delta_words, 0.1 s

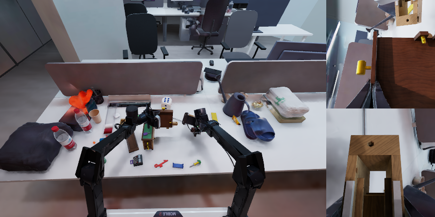R 228 716 572, 6 71 70, 30 -68 67, 62. L -22 630 577, 79 17 59, -1 96 -28, 6. Camera 865, 1 72 69, 100 -1 0

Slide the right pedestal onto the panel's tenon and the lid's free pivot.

R left 9 down 6 near 14 tipnear 1 cw 8 tipleft 8 close 40 L right 0 close 6
